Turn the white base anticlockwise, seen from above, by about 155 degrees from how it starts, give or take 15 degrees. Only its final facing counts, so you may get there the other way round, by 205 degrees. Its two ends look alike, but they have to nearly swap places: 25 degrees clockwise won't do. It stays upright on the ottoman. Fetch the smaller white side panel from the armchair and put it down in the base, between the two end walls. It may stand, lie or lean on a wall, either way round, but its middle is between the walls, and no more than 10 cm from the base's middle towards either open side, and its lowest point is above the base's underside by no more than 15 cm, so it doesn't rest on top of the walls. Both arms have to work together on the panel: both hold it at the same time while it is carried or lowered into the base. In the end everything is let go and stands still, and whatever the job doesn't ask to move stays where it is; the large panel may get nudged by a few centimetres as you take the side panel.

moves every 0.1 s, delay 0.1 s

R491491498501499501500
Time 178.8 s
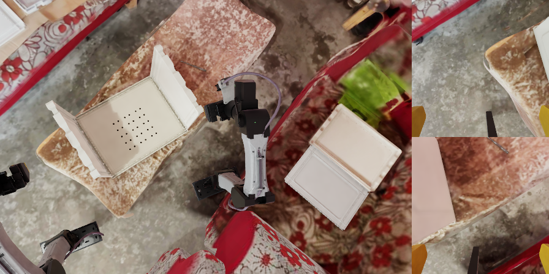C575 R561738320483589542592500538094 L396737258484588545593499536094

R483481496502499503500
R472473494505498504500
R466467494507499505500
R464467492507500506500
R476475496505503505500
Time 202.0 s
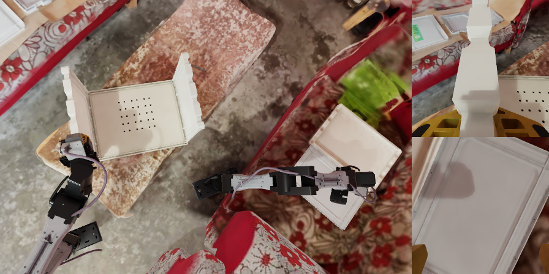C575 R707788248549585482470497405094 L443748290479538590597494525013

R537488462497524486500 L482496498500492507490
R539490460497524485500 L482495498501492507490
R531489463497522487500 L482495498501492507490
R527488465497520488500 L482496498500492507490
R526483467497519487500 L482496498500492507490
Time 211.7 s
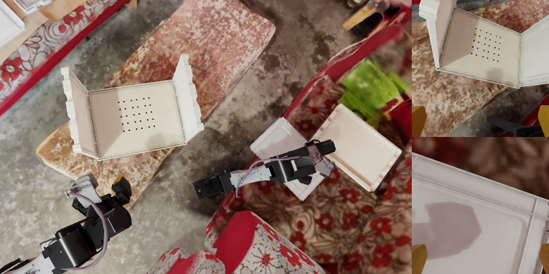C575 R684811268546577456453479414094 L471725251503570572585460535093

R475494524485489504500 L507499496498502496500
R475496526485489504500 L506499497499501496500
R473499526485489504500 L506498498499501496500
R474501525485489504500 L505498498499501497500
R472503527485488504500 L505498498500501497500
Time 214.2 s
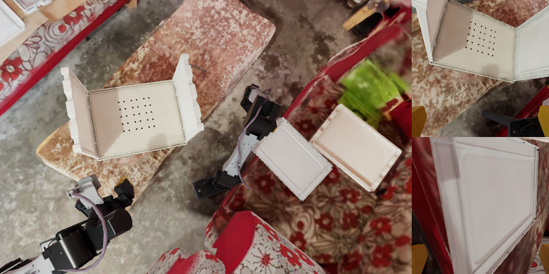C575 R638825319574546451530412462094 L473725250507570571584457534093

R508522495481489491500
R517521490483489491500
R519514489484490492500
R519504480483493495500
R517499477485496496500
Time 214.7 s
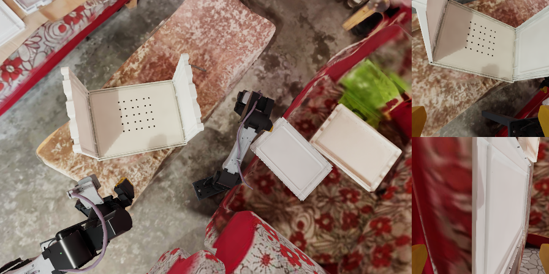C575 R643834317583531453523405479094 L473725250507570571584457534093

R514496477486497497500
R511495481488497498500
R508496483489497499500
R506494485490498500500
R505492488491498500500
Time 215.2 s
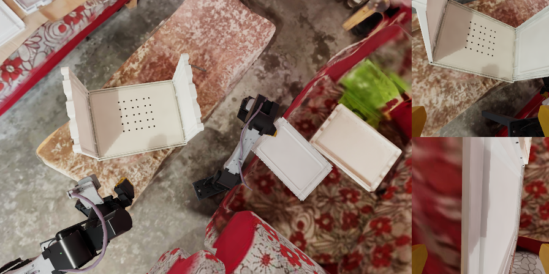C575 R648835311584524452520403486094 L473725250507570571584457534093

R505492490493498499500
R505491490493498499500
R505490490493498499500
R504488492494499499500
R502487495494499500500
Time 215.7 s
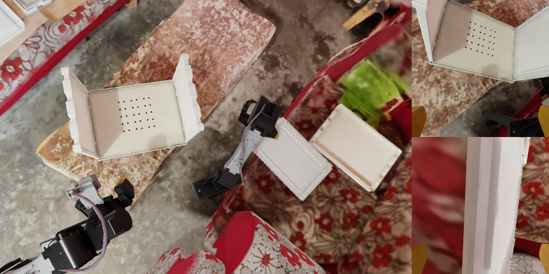C575 R651837308585522452520402490094 L473725250507570571584457534093

R501486498496499499500
R500487499497499499500
R500487499
R501488500
R501488500
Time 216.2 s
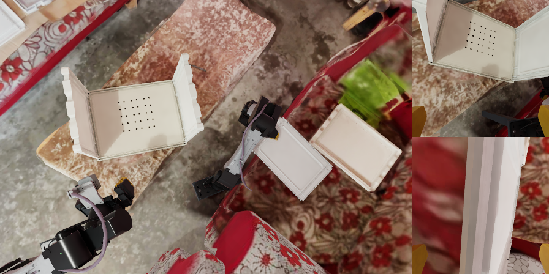C575 R651836308585521451520402492094 L473725250507570571584457534093

R501488500
R501488500
R501488500
R501488500
R501488500
R500489500
R500490500
R500494500
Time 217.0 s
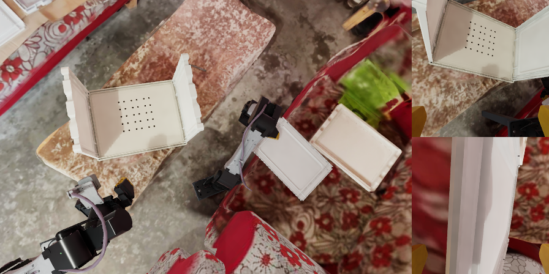C575 R651834308585520452519402493094 L473725250507570571584457534093

R499497499
R499498499
R499498499
R499498499
R499498499
R499498499
R499498499
R499498499
R499498499
R500498499
R500498500
R500498500
R500498500
R500498500
R497499507501502499460
R494500513502505499460
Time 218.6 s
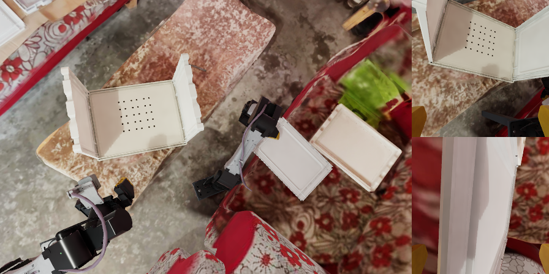C575 R650831307584519449523403501065 L473725250507570571584457534093

R497505517509505495460
R496514511513504493460
R494515503509502496460
R495514500505502499473
R494520497504503504478
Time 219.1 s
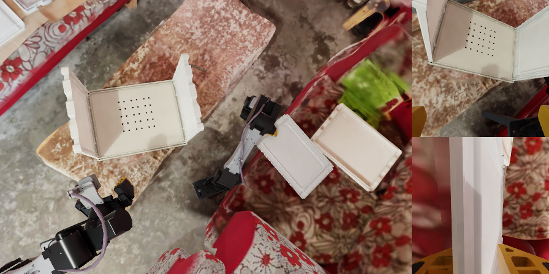C575 R651828311586513450512401494023 L473725250507570571584457534093

R493521496502504506479
R492514495501504507479
R492506495501504507490
R491490495501504507490
R490474495502504507490
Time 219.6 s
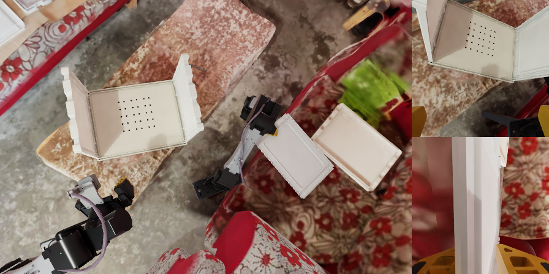C575 R651826311586512451511401496020 L473725250507570571584457534093

R490458495505505507490
R489452495506505507484
R489449494504504507485
R490446495503503505486
R491441499501500503486
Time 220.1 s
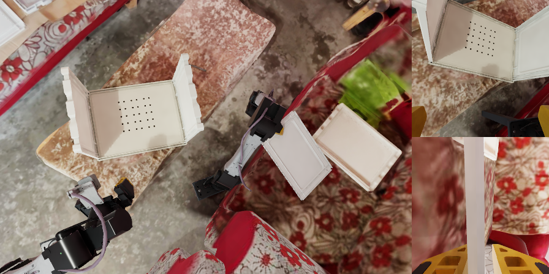C575 R649805308582520446519402492015 L473725250507570571584457534093

R494434506501497499490
R490432516501491497490
R487433525501486497490
R480434532499481498490
R475433532494479500490
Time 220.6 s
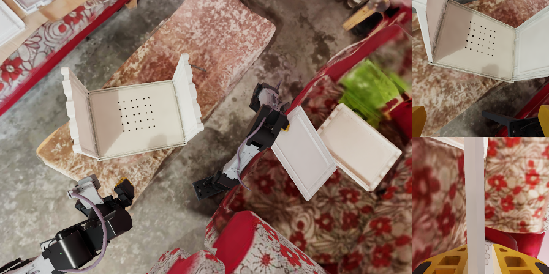C575 R642779313586524455523403491015 L473725250507570571584457534093

R470435529491477500490
R468438528490476499490
R466439525490474498490
R464441522489474497490
R465447517487475496490
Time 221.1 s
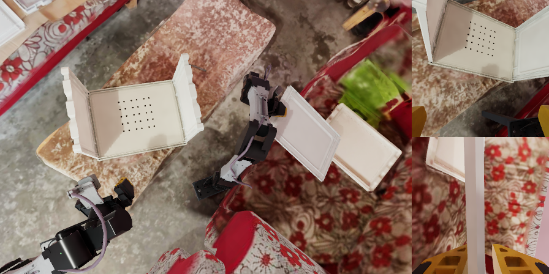C575 R629760322594527479528404501015 L473725250507570571584457534093

R467453513486477494490
R480468508488485493490
R491479505491492493490
R499486503494496492490
R501487504496497492490
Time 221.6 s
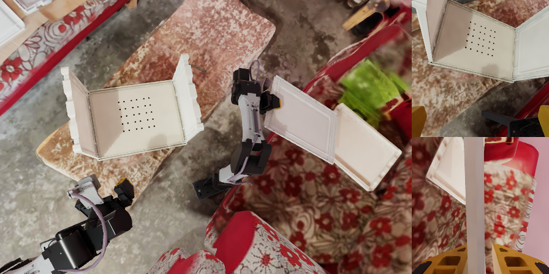C575 R621751324596528494528405514015 L473725250507570571584457534093

R501488503496498492490
R501487503498498492490
R501487503499498492490
R501487503499498492490
R501487502499499492490
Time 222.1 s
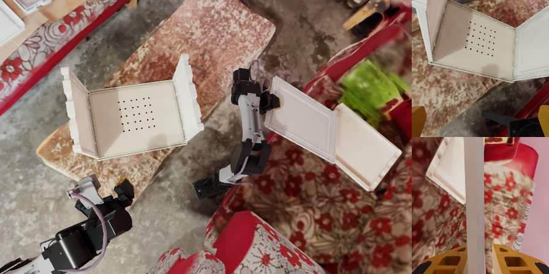C575 R621751324596528495528406517015 L473725250507570571584457534093

R501486502500499492490
R501486503501499492490
R501487504501499492490
R501487504501499492490
R501487504501499492490
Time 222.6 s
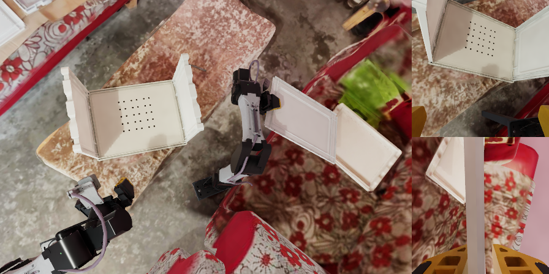C575 R621751324596528494528406518015 L473725250507570571584457534093

R501487504501498492490
R501487504501498492490
R501487503500498492490
R501486502500499492490
R501485502500499492490
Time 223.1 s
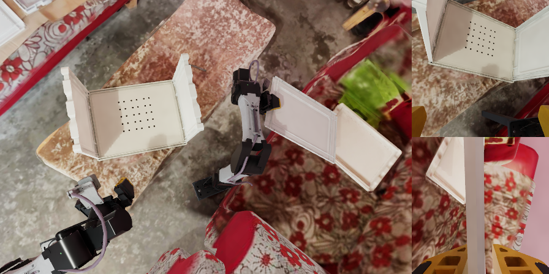C575 R621751324596528495528406518015 L473725250507570571584457534093

R501485503501499492490
R501485503501499492490
R501485504501499492490
R501485504501499492490
R501485504502499492490
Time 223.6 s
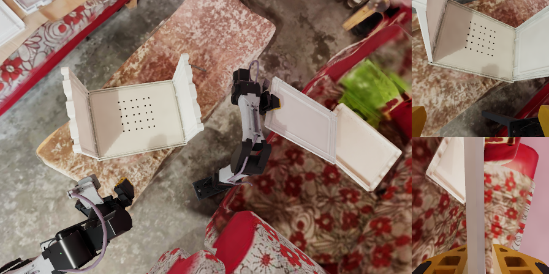C575 R621751324596528494528406519015 L473725250507570571584457534093

R501486505502499492490
R501486505502499492490
R490475506500493491490
R480464507499487491490
R471454507498483490490
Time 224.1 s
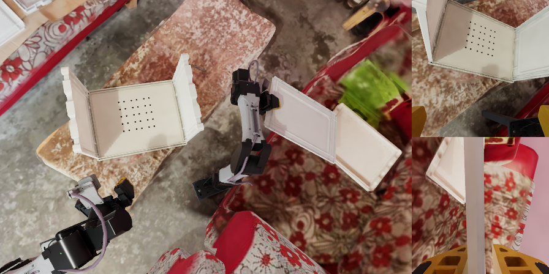C575 R618750325596528499528406519015 L473725250507570571584457534093

R469451505496481489490
R472456505495483488490
R471458505494483487490
R469459505494483487490
R471461505495485487490
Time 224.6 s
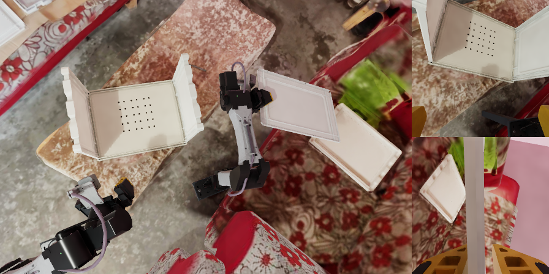C575 R604737327594526524519406527015 L473725250507570571584457534093

R470461504496485487490
R468459504498485487490
R469458503500485488490
R468456502501486488490
R468456500501486488490
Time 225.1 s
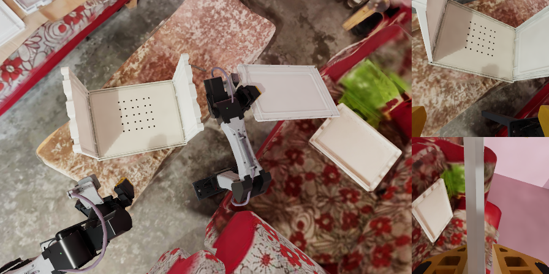C575 R589728330585522548505406535015 L473725250507570571584457534093

R468458500501487489490
R467457498502487490490
R467456497503487490490
R468457496505488491490
R468458494504487491490
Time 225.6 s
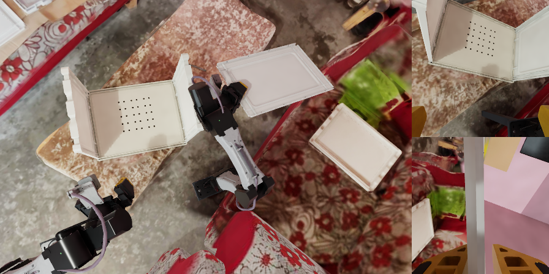C575 R574721331573519565492407536015 L473725250507570571584457534093

R467459492503487491490
R469461491503488491490
R468463490503489492490
R467465489502488492490
R469466489503489493490
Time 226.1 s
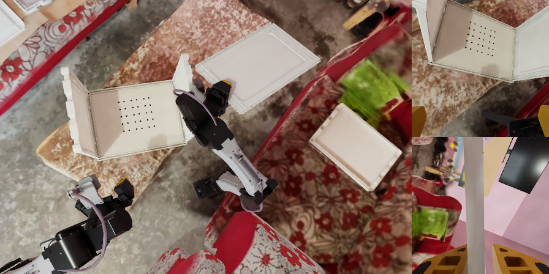C575 R559713329557515581478408533015 L473725250507570571584457534093

R467469488503488493490
R466470485502488492490
R470471485502489493490
R470473484503489494490
R467476483502488493490
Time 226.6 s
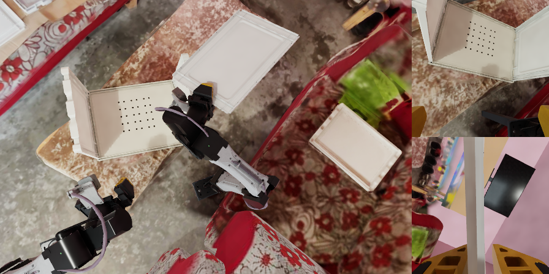C575 R542708325539512591464411527015 L473725250507570571584457534093

R470479483501489492490
R470483482501489492490
R468485482501488492490
R471488483501490492490
R471495482500490489490
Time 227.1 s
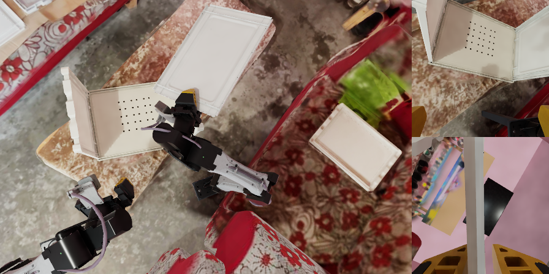C575 R527705317519510598448417519015 L473725250507570571584457534093

R468501481499489487490
R472503484500491489490
R471512484499491486490
R469520483498490482490
R473518485499492484490
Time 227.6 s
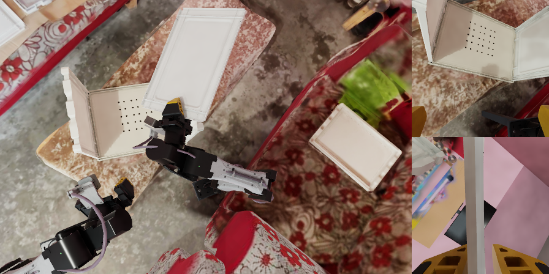C575 R518708310506510599436424512015 L473725250507570571584457534093

R472523485499491483490
R472526484498491481490
R476521486499492484490
R477524485499492483490
R477528483499492481490
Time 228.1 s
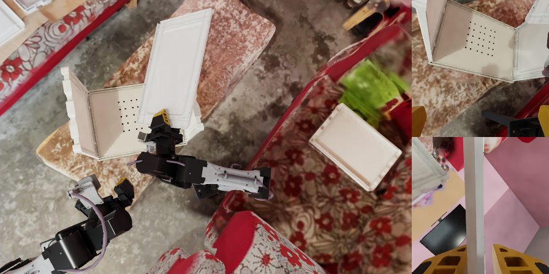C575 R510717304495513599421439505015 L473725250507570571584457534093

R481523485500494484490
R480527484500493483490
R487517489501496488490
R491510493502499491490
R494503498502501496490
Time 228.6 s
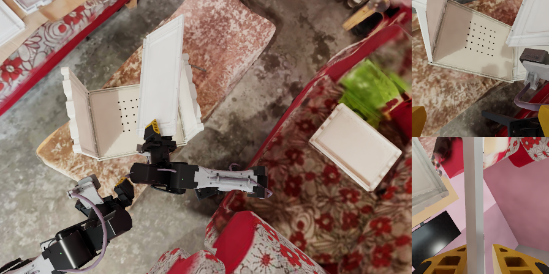C575 R505726299489518598411454498015 L473725250507570571584457534093

R496499499503501498490
R497497498503501499490
R497497498503502499490
R498497499503502499490
R498496499503502500490
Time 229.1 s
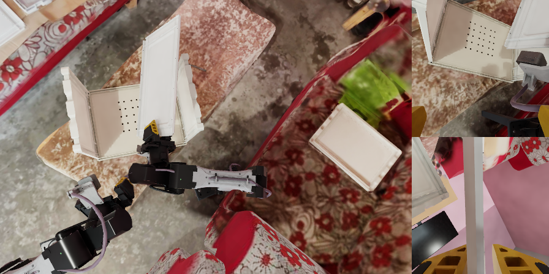C575 R504727299489518598410457498015 L473725250507570571584457534093

R497496499503502501490
R497495499503502501490
R497495499503502501490
R497495499503502501490
R497495499503502501490
R497495499503502501490
R497495499503502501490
R498494499503502501490
R500493499502501502490
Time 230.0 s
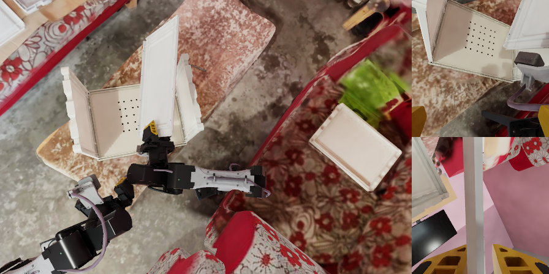C575 R504728299489518598409459498015 L473725250507570571584457534093

R500493500502501503490
R500493500502501503490
R501494500
R502495500
R502495500
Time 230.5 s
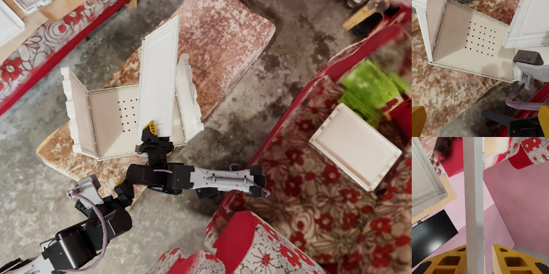C575 R503727299489517598410456498015 L473725250507570571584457534093

R502495499
R502496499
R502496500
R502496500
R502497500
R502497500 L490496497
R502497500 L481492493
R500501496501499496490 L473488489
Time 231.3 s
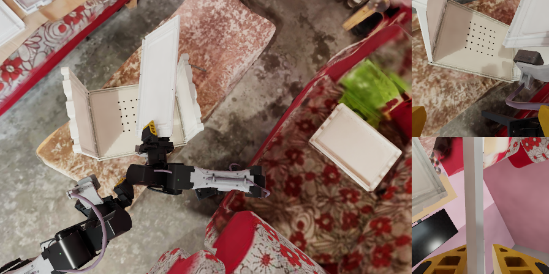C575 R503727298489516598410456498015 L470724249507570571584458534093

R498506493501498492490 L471485489
R494518487501495485490 L480490494
R489528483500493480490 L490496498
R488536480500492475490 L497501500
R488540479500491473490 L499502501
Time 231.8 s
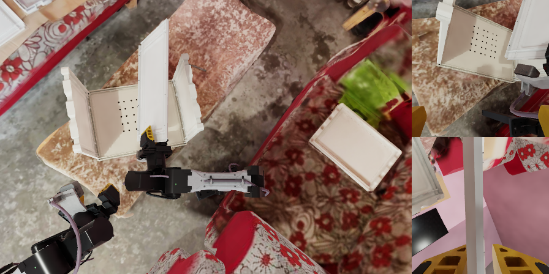C575 R500732293485518597404473491015 L464720246509569572583455533093

R489538479500491475490 L498502501
R490535478500491476490 L499502501
R490532477501492475490 L499502501
R490530476501492475490 L498502502
R487523474501492478490 L499502502
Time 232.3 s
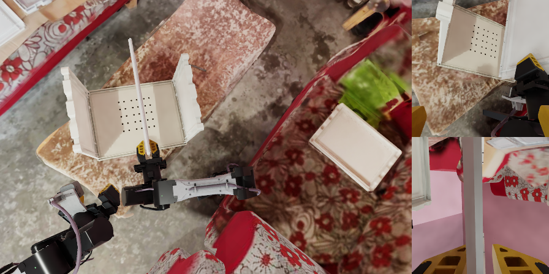C575 R496747283481524595403511477015 L464721246509569572583455533093

R484514472501491482490 L499502502
R481507468502491485490 L506507505497499501500
R481505466504491484490 L514512509496499501500
R481503467504492486490 L523520515494499500500
R482501470503492489490 L529527519493498499500
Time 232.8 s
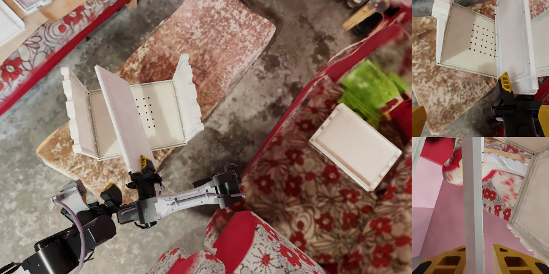C575 R490754269475528593416541465015 L468722248510570571583455533093

R487498480502495495490 L521526514493498501500
R493496490501498498490 L518530514493498502500
R497497498 L515529516494498500500
R498497500 L514530517494497501500
R499497500 L509525511494498502500
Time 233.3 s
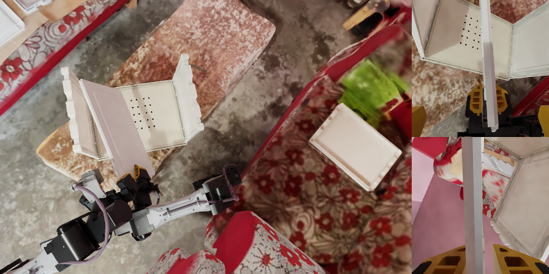C575 R487754264473529592419545462015 L476729255510573568581454536093

R499497500 L506523510495499502500
R499497500 L504521510496499502500
R498497500 L502522511496499502500
R498497500 L502521510496500503500
R498497500 L502521508496500504500
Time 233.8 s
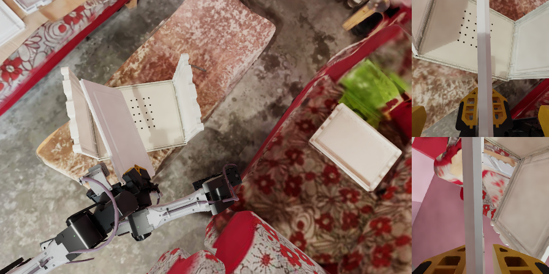C575 R487754264473529592419545462015 L478734258511574567580454538093

R499498500 L502520507496500504500
R499498500 L502519508496500504500
R499498500 L501519508497500503500
R499498500 L501518507497500503500
R499498500 L499516505496500504500
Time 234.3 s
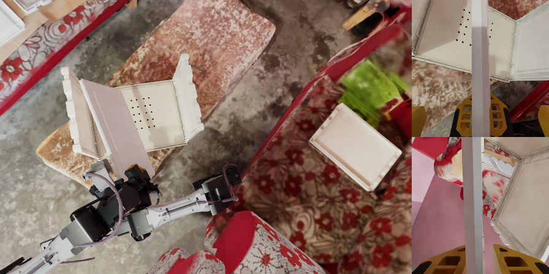C575 R487754264473529592419545462015 L480737260511574566580454538093

R499498500 L498513504497500503500
R499498500 L499512503497500503500
L499512502497500503500
L499512502497500503500
L499512502497499503500
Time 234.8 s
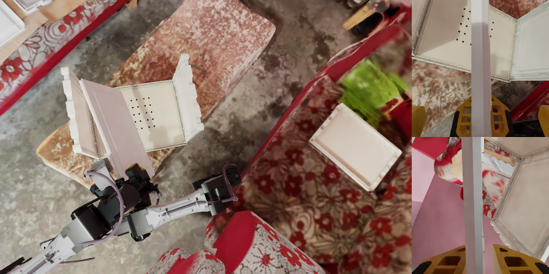C575 R487754264473529592419545462015 L480737261511574566581455538093

L498512502497499503500
L498512502497499503500
L499512502497499503500
L499512502497499503500
L498512502497499503500
L498512502497499503500
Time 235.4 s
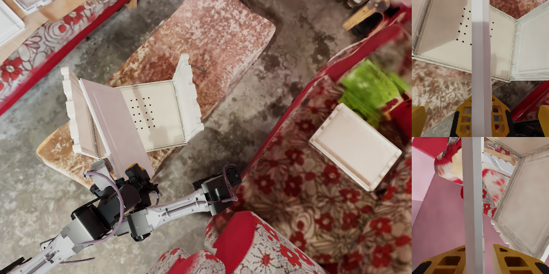C575 R487753264473528592419545463015 L480737261511574566581455538093

L499512502497499503500
L498512502497499503500
L498512502497499503500
L499512502497499503500
L499512502497499503500
L498512502497499503500
L498512502497499503500
L498512502497499503500
L498512502497499503500
L498512502497499503500
L499510502498500503500
L499507502
L500503501
hold
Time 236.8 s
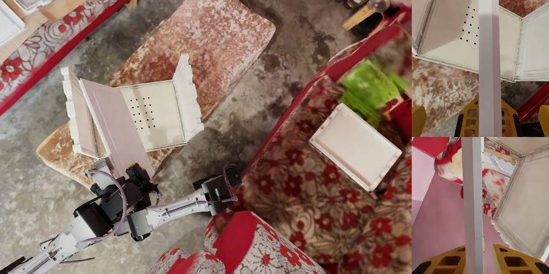C575 R487753264473528592419545463015 L479740261508576564581457540093

hold
hold
L502496501500500501460
L504491501500500501460
R495505501500501501490 L504490501501500500460
R489510501499503502490 L504487501502500498460
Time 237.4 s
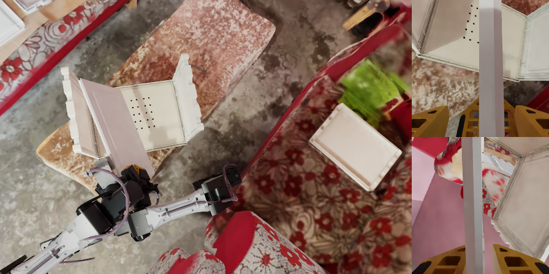C575 R486754264473528592419545463015 L480741261507578563582460540033

R480520502498506503490 L501488500503500498460
R474528504497509505490 L501488500502500498476
R480526504498507500490 L506487501503500496484
R481535505498506496490 L512485502504500492485
R481546505497506493490 L517484502504499488485
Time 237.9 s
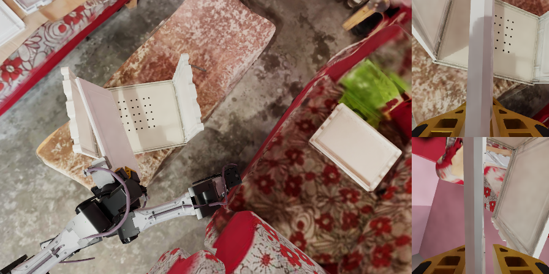C575 R478756263475525593411532467015 L474741261498579562587471540016

R484548505496506491490 L520484502504499486490
R487557503495505487490 L520488502503500484490
R490565501494505485490 L519490502503503482490
R489570500495504481490 L512498504502505482490
R491572497496502477490 L506501504502507481490
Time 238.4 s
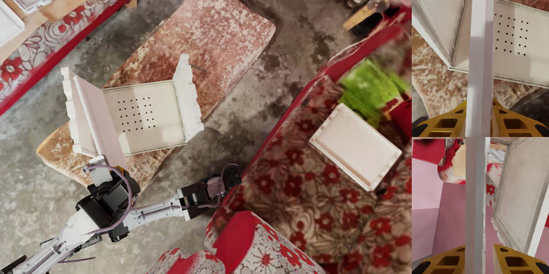C575 R471762264477524594407524472016 L469747262491580560590481538016

R493570496497500474490 L502505503501508481490
R495565494497499474490 L501505501502508483490
R499555494498498475490 L505495500503507485490
R503544495498499478490 L507493500505507487490
R505537496497499479490 L508493500506506489490
